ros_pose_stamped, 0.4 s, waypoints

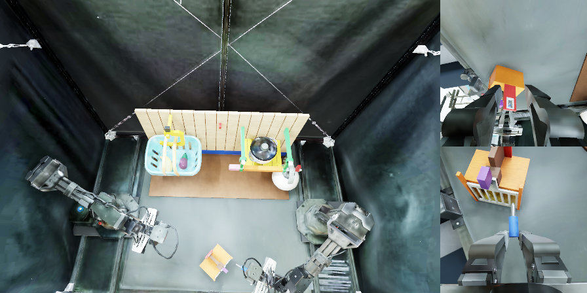R -217 -129 85, 29 57 -77, 89 -46 0, 13. L -103 215 203, -11 -48 -87, 97 -25 1, 27. Camera -216 12 1228, 44 -1 -90, 2 -100 2
right_pose: {position: {x: -0.2173, y: -0.1290, z: 0.0846}, orientation: {x: -0.802, y: -0.490, z: -0.291, w: 0.177}}
right_gripper: {position: 0.0127}
left_pose: {position: {x: -0.1030, y: 0.2151, z: 0.2028}, orientation: {x: 0.765, y: 0.592, z: -0.198, w: 0.161}}
left_gripper: {position: 0.0271}

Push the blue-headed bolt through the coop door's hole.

right_pose: {position: {x: -0.2501, y: -0.1115, z: 0.0853}, orientation: {x: -0.835, y: -0.432, z: -0.302, w: 0.160}}
right_gripper: {position: 0.0000}
left_pose: {position: {x: -0.1033, y: 0.2152, z: 0.2029}, orientation: {x: 0.765, y: 0.592, z: -0.198, w: 0.160}}
left_gripper: {position: 0.0274}
